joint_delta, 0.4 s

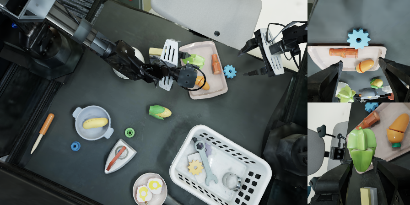R joints -2 14 25 77 40 -59, -134 2 112, -62 50 -60, 75 18 -63, 28. L joints -52 5 30 27 56 73, -213 186 87, 21 -33 -92, 78 62 -5, 60. Camera 151 0 756, -17 -7 -98, -40 92 1

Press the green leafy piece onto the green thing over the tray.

R550591446462481694472 L483525481458510499501
